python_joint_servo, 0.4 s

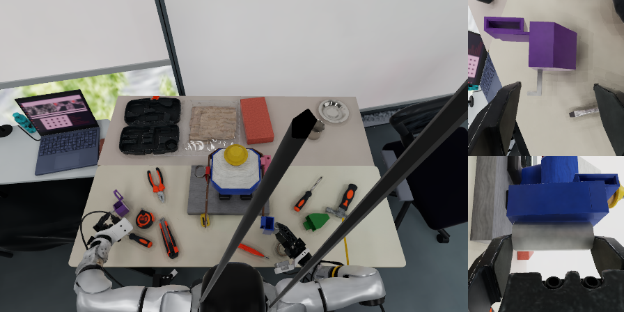R joints -57 -95 124 -32 -27 17 -65, 216 -145 114, 79 61 -3, 2 2 100, 64. L joints -17 97 -66 26 -41 -30 2, 266 414 56, 79 8 -61, -50 -49 -71, 55. Camera -2 0 981, 49 -1 -87, -1 -100 0
right.servo_j([-0.990, -1.658, 2.164, -0.558, -0.477, 0.293, -1.142])
right.gripper.move(0.064)
left.servo_j([-0.299, 1.696, -1.157, 0.453, -0.720, -0.524, 0.029])
left.gripper.move(0.055)

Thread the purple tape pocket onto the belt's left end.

right.servo_j([-0.998, -1.653, 2.154, -0.550, -0.473, 0.287, -1.135])
right.gripper.move(0.022)
left.gripper.move(0.054)
